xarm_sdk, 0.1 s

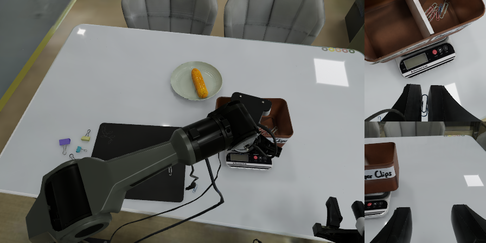R 191 -289 177, 95 0 -32, 1 -100 3, 36. L 295 -64 198, 36 -24 -90, -34 -93 12, 5. Camera 4 35 733, 52 9 -85, 18 -98 0
right.set_servo_cartesian([191.3, -289.1, 176.8, 174.8, -71.3, 5.7])
right.set_gripper_position(369)
left.set_servo_cartesian([295.1, -64.1, 197.8, 172.5, -24.8, -16.7])
left.set_gripper_position(47)

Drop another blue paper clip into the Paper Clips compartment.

right.set_servo_cartesian([191.3, -289.1, 176.9, 174.8, -71.3, 5.7])
right.set_gripper_position(367)
left.set_servo_cartesian([344.0, -129.9, 212.0, 177.0, -43.5, -37.1])
left.set_gripper_position(10)
